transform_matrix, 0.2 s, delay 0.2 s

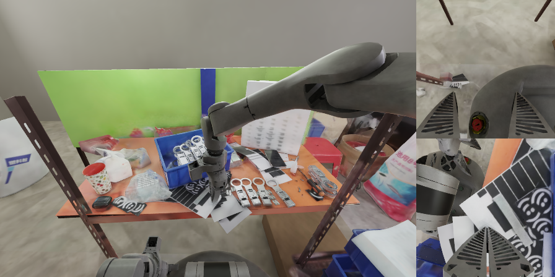R 352 5 22, 1 0 -100, 95 32 1, 0. L 215 224 -228, 41 0 -91, 0 -100 0, 119. Base. Camera -122 24 588, 86 1 -50, 0 -100 -1
right matrix: -0.324 0.946 0.007 0.352 0.946 0.324 0.000 0.005 -0.002 0.007 -1.000 0.022; gripper: 0.000
left matrix: 0.910 -0.002 0.414 0.215 -0.002 -1.000 0.001 0.224 0.414 -0.002 -0.910 -0.228; gripper: 0.119
base: 0.000 0.000 0.000

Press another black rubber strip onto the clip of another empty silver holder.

right matrix: -0.333 0.943 0.011 0.351 0.943 0.333 -0.001 0.006 -0.004 0.010 -1.000 0.027; gripper: 0.013
